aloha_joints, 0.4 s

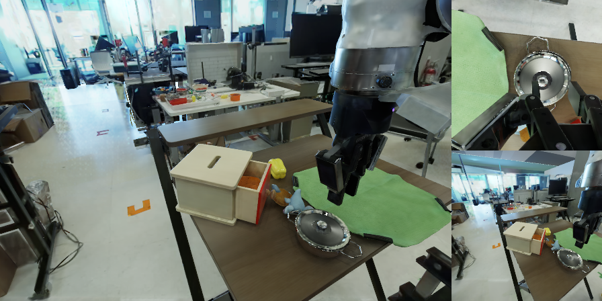R joints -2 24 20 -133 -19 153 22, 472 177 136, -4 -1 -100, -21 98 0, 38. Camera 268 455 369, 83 -30 -46, -36 -93 -3
[-0.036, 0.419, 0.353, -2.326, -0.333, 2.673, 0.376, 0.43]

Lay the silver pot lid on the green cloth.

[-0.022, 0.475, 0.325, -2.299, -0.391, 2.730, 0.352, 0.43]
